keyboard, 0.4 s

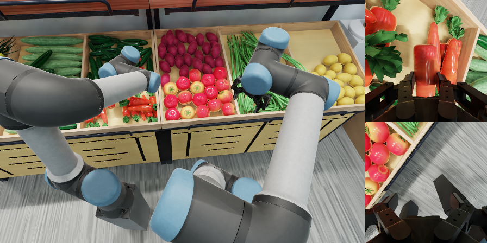R 258 645 481, 0 100 -4, 72 -2 -70, 85. L -343 828 652, -52 85 -10, -73 -50 -46, 34. Camera 1539, 2 85 53, 100 -2 0

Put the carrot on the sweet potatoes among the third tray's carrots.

L> a1 f23 k4 x18
